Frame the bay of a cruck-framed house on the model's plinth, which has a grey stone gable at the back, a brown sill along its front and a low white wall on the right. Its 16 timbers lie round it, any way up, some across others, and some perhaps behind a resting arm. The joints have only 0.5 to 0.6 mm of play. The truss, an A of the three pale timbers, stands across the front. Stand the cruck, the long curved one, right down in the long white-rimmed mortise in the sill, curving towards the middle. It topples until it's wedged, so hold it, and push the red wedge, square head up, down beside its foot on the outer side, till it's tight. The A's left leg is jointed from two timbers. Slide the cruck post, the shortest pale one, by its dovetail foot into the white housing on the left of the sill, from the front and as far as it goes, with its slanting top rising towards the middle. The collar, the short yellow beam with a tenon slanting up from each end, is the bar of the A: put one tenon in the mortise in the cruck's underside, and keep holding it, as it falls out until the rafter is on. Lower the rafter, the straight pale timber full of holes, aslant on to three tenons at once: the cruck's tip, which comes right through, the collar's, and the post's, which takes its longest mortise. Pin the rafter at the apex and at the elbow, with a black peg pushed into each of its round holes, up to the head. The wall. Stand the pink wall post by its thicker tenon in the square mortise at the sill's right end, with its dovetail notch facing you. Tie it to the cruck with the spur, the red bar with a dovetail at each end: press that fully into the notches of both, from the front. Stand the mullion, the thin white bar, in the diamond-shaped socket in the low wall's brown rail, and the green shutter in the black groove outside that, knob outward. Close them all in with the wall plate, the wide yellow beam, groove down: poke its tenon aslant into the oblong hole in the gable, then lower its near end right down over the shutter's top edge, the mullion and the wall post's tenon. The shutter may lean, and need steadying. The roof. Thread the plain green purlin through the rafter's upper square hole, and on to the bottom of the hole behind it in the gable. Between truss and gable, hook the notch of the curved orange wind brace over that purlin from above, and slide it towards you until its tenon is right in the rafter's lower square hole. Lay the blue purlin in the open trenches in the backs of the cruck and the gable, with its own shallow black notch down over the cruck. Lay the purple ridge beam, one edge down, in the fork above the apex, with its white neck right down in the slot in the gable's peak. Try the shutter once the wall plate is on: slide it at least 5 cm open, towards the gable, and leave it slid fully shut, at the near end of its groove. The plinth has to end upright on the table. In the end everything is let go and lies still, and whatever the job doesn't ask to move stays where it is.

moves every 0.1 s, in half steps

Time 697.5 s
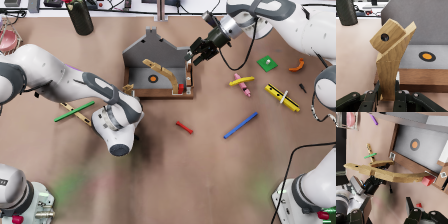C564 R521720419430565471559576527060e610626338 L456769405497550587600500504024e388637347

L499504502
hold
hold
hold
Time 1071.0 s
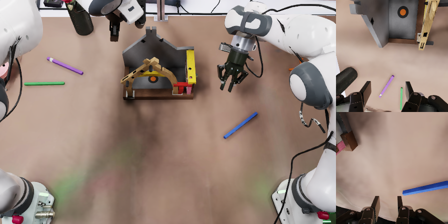C564 R563750404476576440596527497032e602635346 L447695433477596518505519402060e388624327

R544502476510468488500 L416498502502468489500
R548502473512464489500 L406498503501464487500
R542502479509472489500 L422500503502470489500
R542500479509472489500 L419500501504470490500
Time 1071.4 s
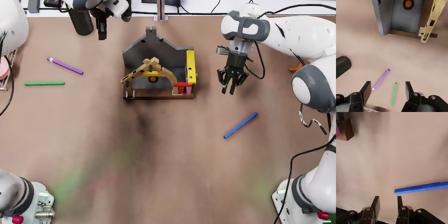C564 R564750401486579440596526511032e602633343 L435695433479597513519517403060e383621325

R543498480511470490500 L417502497504468490500
R546500479512464489500 L409504497503464488500
R541498483511472490500 L426504498504470490500
R539498482511470490500 L419504497502468489500
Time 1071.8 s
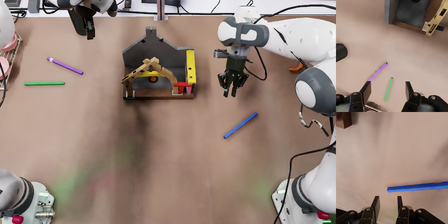C564 R566750397494582443593525526032e602630340 L423695434482598510532515406060e379619322

R542498482511468490500 L418506496503466488500
R546498479512464489500 L408508496503462488500
R542496486509472489500 L427506496504468490500
R540496485511470490500 L423508494504468490500
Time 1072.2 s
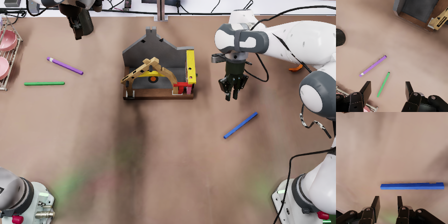C564 R568751394503584446589523540032e603628337 L411696433485599506545512412060e375618319

R542496486511468490500 L423510492502464489500
R545496485513464491500 L415512492503462488500
R544496483513460491500 L407516491503458488500
R545496481513458491500 L400518489501456487500
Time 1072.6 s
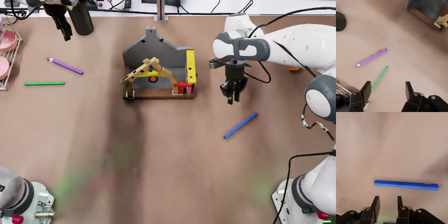C564 R570751390512586450581521555032e604626333 L399698433489599502559508420060e372617317

R543494484513460491500 L411518487503458488500
R543496484513460491500 L412520485501456487500
R543496484514456492500 L414522483501454487500
R540494489513462491500 L427520485503460488500
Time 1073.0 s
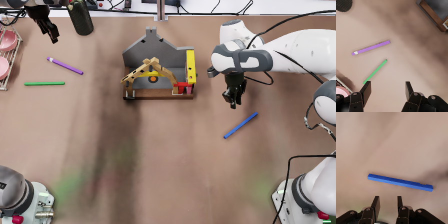C564 R572752386521588457568518571032e606623328 L386701431495600499574503433060e369616315

R540494489514458492500 L424526485503456488500
R541494491514454492500 L424530483501452487500
R538494496511462493500 L441524484502460489500
R538494493511460493500 L440528483501456487500
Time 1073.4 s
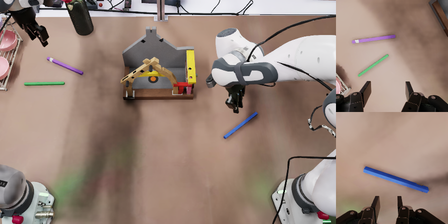C564 R574753382529589466553514583032e608621324 L375705429502600497585497447060e366616313

R538494496511454493500 L441532482501452487500
R540498497514446492500 L439540481501446484500
R539498494514444492500 L437544479499442483500
R536498495513442494500 L447548479500442481500
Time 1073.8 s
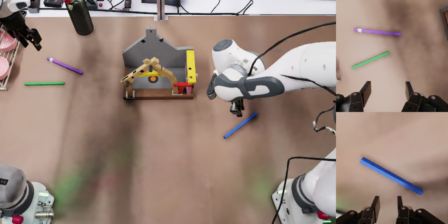C564 R577754379537590478531510595032e611619320 L367711426511599496594489469060e364615312

R535498496513442494500 L457548482499442483500
R534500502513442494500 L470546484499442483500
R533500504513442494500 L480546487497442482500
R531502507511442493500 L488530493500456488500
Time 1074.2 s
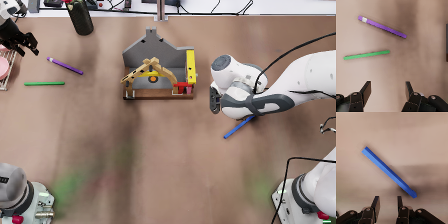C564 R580757377542590493503506600032e614617316 L363718424521598498598479494060e363615312

R529504511511442493500 L490518496501472494500
R526504514511442493500 L494504499501482498500
R524506518511442493500 L497498501503488499500
R522508518511440493500 L496496502503490499500
